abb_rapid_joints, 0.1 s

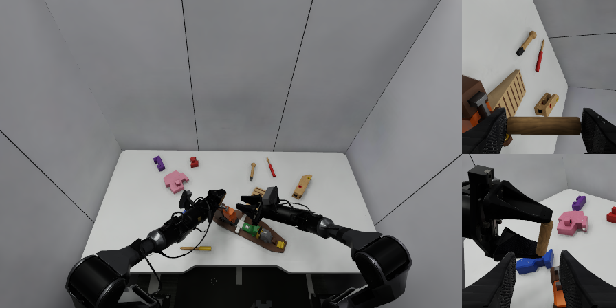R joints 29 95 -41 -55 -49 49, 297 2 219, 38 91 -20, 87 -42 -26, 33. L joints -30 80 -34 16 -18 -96, 327 84 191, 72 -55 -42, 27 -34 90, 59. Camera -101 59 970, 63 -2 -77, 0 -100 2
T_ROB_R: MoveAbsJ [28.5,94.7,-41.2,-55.5,-48.6,48.5], vmax, fine, tool0;
T_ROB_R: g_MoveTo 32.7;
T_ROB_L: MoveAbsJ [-29.7,80.3,-33.8,16.3,-18.4,-96.0], vmax, fine, tool0;
T_ROB_L: g_MoveTo 59.0;

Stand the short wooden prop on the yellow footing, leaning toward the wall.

T_ROB_R: MoveAbsJ [28.6,97.2,-42.9,-57.1,-49.6,50.2], vmax, fine, tool0;
T_ROB_R: g_MoveTo 32.0;
T_ROB_L: MoveAbsJ [-30.1,80.3,-31.8,15.5,-23.2,-96.9], vmax, fine, tool0;
T_ROB_L: g_MoveTo 17.7;
